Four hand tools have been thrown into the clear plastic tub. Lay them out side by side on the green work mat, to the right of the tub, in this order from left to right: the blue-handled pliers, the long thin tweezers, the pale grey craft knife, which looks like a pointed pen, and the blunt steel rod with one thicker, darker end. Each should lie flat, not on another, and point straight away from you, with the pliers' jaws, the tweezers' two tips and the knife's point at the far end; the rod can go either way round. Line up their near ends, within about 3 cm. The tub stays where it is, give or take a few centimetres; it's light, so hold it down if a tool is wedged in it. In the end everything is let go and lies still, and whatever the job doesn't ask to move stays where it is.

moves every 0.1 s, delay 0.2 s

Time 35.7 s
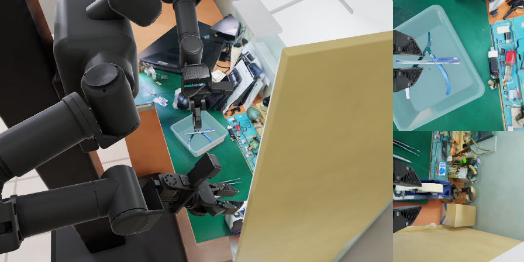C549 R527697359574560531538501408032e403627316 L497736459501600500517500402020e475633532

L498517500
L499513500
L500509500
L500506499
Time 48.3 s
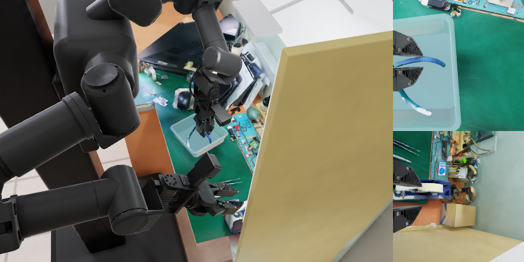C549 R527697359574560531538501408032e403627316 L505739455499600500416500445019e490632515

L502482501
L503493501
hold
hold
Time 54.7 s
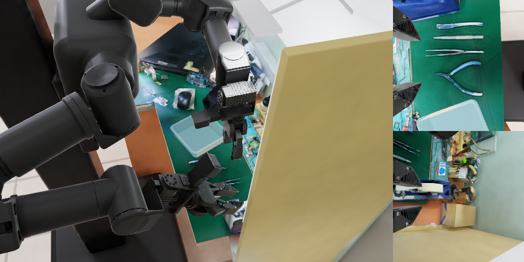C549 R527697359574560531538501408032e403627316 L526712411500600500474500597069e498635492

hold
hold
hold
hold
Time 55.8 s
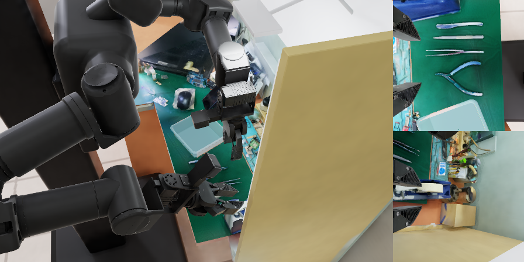C549 R527697359574560531538501408032e403627316 L526712411500600500474500597069e498634491

done
